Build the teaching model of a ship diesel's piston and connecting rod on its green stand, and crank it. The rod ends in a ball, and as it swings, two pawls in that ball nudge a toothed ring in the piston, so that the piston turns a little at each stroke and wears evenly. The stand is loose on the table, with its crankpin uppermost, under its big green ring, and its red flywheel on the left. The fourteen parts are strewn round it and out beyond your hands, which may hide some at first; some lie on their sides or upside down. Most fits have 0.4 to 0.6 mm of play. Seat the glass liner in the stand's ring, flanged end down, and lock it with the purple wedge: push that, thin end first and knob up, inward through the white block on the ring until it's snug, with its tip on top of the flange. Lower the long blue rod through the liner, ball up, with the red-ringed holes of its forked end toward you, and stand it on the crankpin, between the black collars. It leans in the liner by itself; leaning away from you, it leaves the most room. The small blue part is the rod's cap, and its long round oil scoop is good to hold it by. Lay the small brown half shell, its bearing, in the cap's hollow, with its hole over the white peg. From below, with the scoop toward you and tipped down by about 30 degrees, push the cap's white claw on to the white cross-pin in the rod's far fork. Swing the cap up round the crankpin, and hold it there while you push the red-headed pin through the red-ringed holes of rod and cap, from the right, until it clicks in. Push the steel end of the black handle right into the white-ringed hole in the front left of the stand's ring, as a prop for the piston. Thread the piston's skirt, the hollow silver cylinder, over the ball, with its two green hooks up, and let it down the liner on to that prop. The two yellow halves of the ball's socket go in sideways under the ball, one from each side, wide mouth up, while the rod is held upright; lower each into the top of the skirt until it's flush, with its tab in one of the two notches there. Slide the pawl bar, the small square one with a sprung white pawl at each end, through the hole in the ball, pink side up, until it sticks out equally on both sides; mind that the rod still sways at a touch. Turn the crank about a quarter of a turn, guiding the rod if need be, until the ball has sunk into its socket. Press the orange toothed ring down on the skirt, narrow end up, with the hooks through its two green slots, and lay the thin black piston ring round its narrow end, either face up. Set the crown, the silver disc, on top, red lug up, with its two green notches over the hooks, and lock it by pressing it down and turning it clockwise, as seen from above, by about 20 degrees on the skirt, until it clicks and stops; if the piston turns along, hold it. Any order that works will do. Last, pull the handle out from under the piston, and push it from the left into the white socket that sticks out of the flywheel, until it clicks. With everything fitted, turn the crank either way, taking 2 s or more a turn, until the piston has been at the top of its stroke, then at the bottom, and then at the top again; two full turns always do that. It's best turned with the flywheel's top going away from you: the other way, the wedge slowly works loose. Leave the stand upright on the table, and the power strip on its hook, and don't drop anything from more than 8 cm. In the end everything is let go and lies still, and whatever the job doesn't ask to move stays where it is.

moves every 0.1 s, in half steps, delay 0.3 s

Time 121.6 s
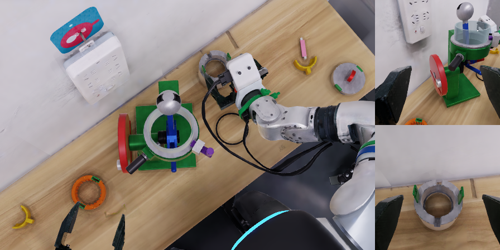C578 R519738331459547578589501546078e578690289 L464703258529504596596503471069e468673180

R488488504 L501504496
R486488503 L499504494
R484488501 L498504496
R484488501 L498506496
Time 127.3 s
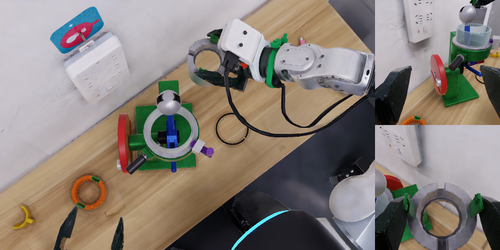C578 R507691320416547528532499595063e587659292 L463702257527503596596500473070e469673179

R476458471498464496490
R476468469499464497490
R472480463498464499490
R469484464498466499490
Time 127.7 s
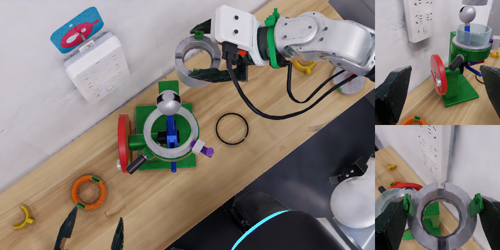C578 R502677314412547503504501600063e582656294 L463702257527503596596500473070e469673179

R480494476498478499490
R483498483498482499490
R484498484498484499490
R481494482498482499490
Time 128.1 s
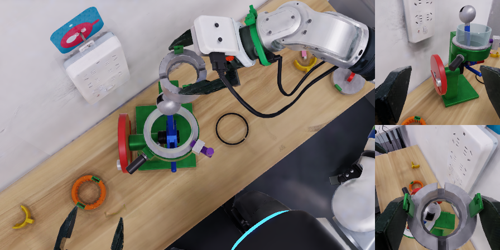C578 R497673306414547482480500598063e576657298 L463702257527503596596500473070e469673179

R485494487500486500490
R487496494497490501490
R491502499497494501490
R490506500499494502490
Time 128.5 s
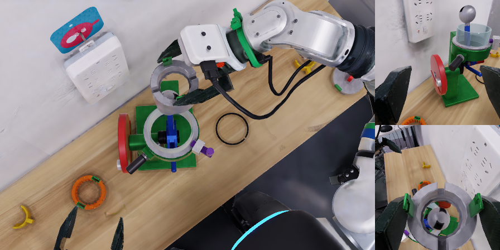C578 R494672302417548472468501595063e572657300 L463702257527503596596500473070e469673179

R490510500499494502490
R490512500499494502490
R492514502498496499490
R495508504
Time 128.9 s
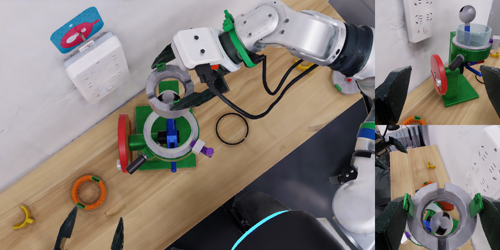C578 R492673300419548467463501593063e570657300 L463702257527503596596500473070e469673179

R497504505
R498500506
R498500506
R498500506
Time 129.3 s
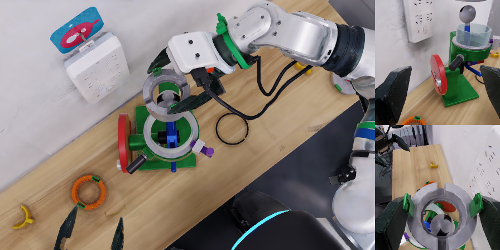C578 R491674299420548464459501591063e568658301 L463702257527503596596500473070e469673179

R498500506
R499500504
hold
hold
hold
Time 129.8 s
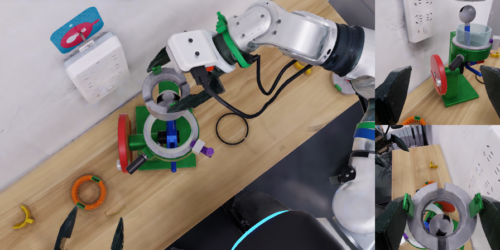C578 R491674300420548465460501592063e568658301 L463702257527503596596500473070e469673179

hold
R501512498
R501524498499498502490
R499536497
R498536496
R500532483
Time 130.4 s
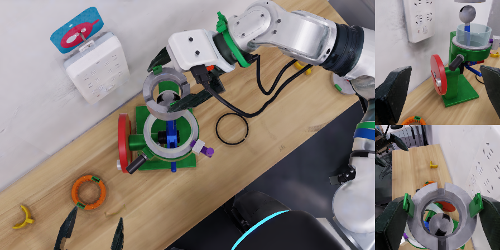C578 R491676300420548464460502592063e568659301 L463702257527503596596500473070e469673179

R499526473
R500514476
R500504476
R501500474
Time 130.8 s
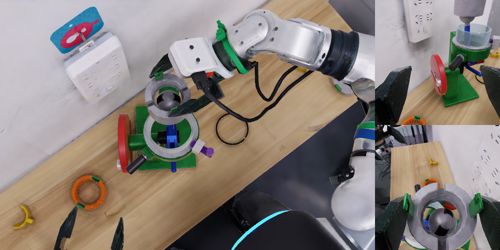C578 R491683300420548464460502592063e570662301 L463702257527503596596500473070e469673179

R502502470
R500502471
R502504480
R504510483
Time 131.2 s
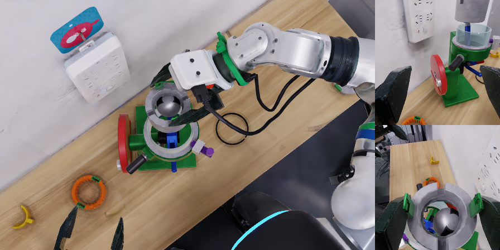C578 R491684296419548465461500592063e571663300 L463702257527503596596500473070e469673179

R504516483
R505516482
R503512482
R502506487
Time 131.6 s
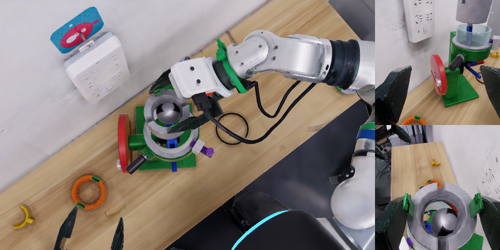C578 R491685294419547465460500592063e571664300 L463702257527503596596500473070e469673179

R501502491
R500500493
R502500494
R501500496
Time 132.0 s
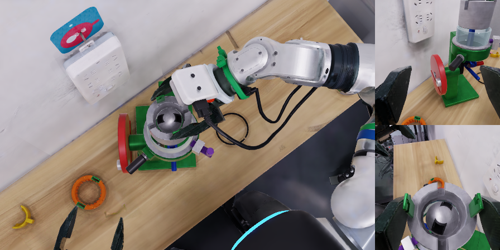C578 R492687292420548464460501592063e572664300 L463702257527503596596500473070e469673179

R502500494
R501500496
hold
hold
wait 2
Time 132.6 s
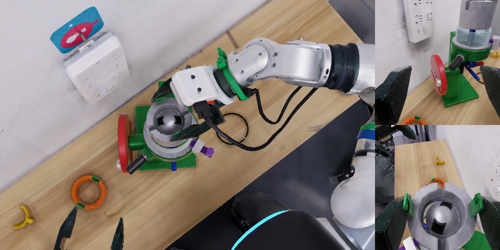C578 R492687292420547464459501591063e572665300 L463702257527503596596500473070e469673179

R500506500
R500512500
R498516499
R497516501
R499522502
R500532500
R500544500
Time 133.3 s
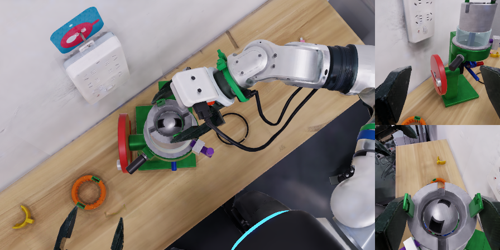C578 R492688291420547463460503591063e572665300 L463702257527503596596500473070e469673179

R502556501501502491490
R505562503501504488490
R509564504500504486490
R512570504498504482490
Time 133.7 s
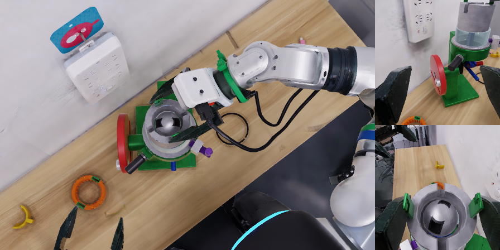C578 R491688291417542463458499591063e573667300 L463702257527503596596500473070e469673179

R514576505498506479490
R515580506497506476490
R518584505498506474490
R520590506498506472490
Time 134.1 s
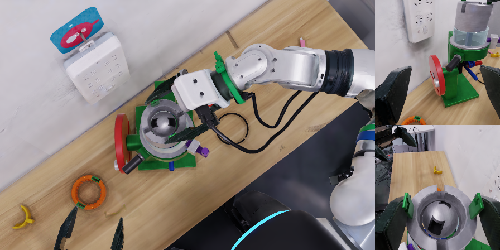C578 R489688291416538462457495590063e573668300 L463702257527503596596500473070e469673179

R523588506496508471490
R525590505496508468490
R527590507495508465490
R527590507495508465490
